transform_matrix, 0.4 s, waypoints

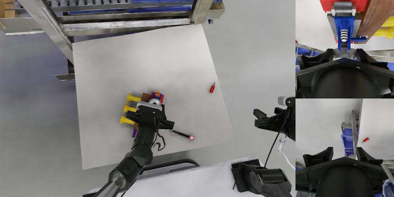R 208 -326 151, 57 -7 -82, 11 99 -1, 57. L 312 27 83, 73 -37 -57, 43 90 -3, 48. Camera 161 84 750, 27 -6 -96, -19 -98 1
right matrix: -0.818 0.110 0.565 0.208 0.086 0.994 -0.069 -0.326 -0.569 -0.008 -0.822 0.151; gripper: 0.057
left matrix: -0.524 0.431 0.734 0.312 0.226 0.902 -0.367 0.027 -0.821 -0.026 -0.571 0.083; gripper: 0.048

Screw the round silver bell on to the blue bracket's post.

right matrix: -0.815 0.109 0.569 0.208 0.083 0.994 -0.071 -0.327 -0.574 -0.011 -0.819 0.152; gripper: 0.056
left matrix: -0.522 0.423 0.741 0.313 0.218 0.906 -0.363 0.027 -0.825 -0.028 -0.565 0.076; gripper: 0.003
